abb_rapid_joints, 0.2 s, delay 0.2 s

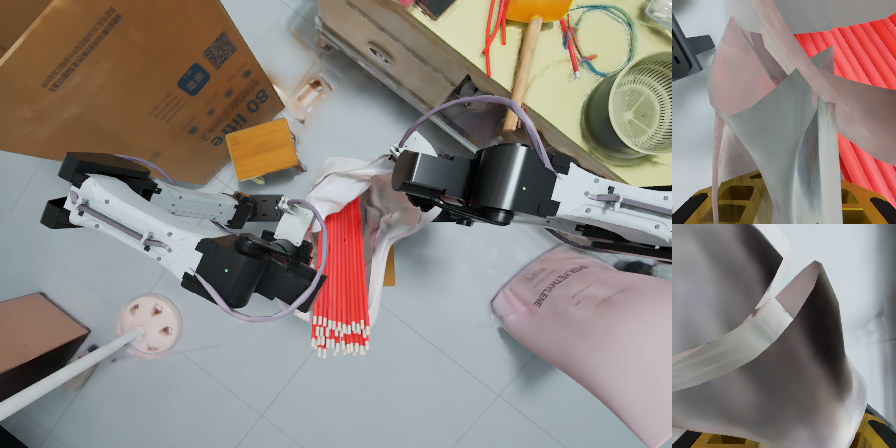R joints 78 61 68 -87 6 36, 53 -138 637, 14 15 -98, 66 -75 -3, 13. L joints -116 72 73 -85 -3 -98, -86 109 631, 0 -13 -99, -30 -95 12, 13. Camera -3 -1 1176, -6 5 -100, 0 -100 -5
T_ROB_R: MoveAbsJ [77.7,60.9,68.2,-87.3,6.2,36.2], vmax, fine, tool0;
T_ROB_R: g_MoveTo 12.9;
T_ROB_L: MoveAbsJ [-116.5,71.7,73.5,-85.2,-2.7,-98.5], vmax, fine, tool0;
T_ROB_L: g_MoveTo 13.2;

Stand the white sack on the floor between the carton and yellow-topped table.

T_ROB_R: MoveAbsJ [41.6,75.4,75.9,-79.3,-1.4,1.3], vmax, fine, tool0;
T_ROB_R: g_MoveTo 0.0;
T_ROB_L: MoveAbsJ [-76.0,68.0,68.7,-85.9,2.4,-64.1], vmax, fine, tool0;
T_ROB_L: g_MoveTo 0.0;
